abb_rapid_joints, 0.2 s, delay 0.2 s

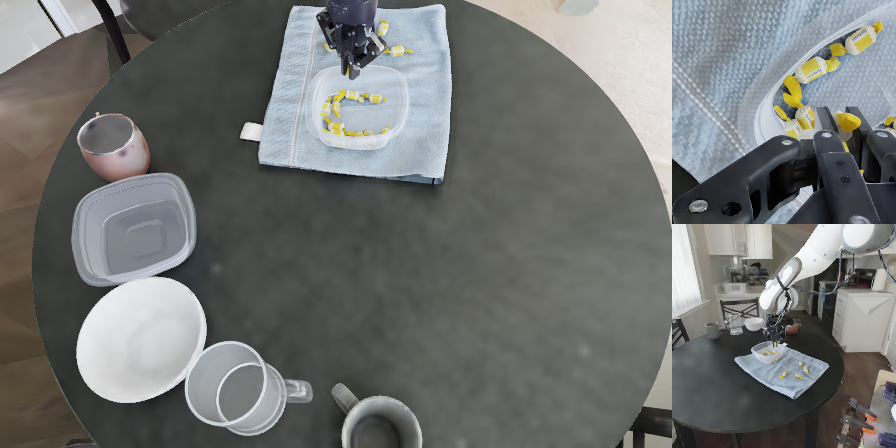R joints 4 33 -12 -105 12 138 31, 646 -78 97, 1 0 -100, 70 71 1, 13. Camera 1219 -107 655, -45 0 -89, 1 100 0
MoveAbsJ [4.4,33.3,-12.4,-105.0,11.6,137.7,30.7], vmax, fine, tool0;
g_MoveTo 13.2;

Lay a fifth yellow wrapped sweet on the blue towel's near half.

MoveAbsJ [4.7,31.9,-12.6,-106.2,10.7,137.3,31.9], vmax, fine, tool0;
g_MoveTo 0.3;
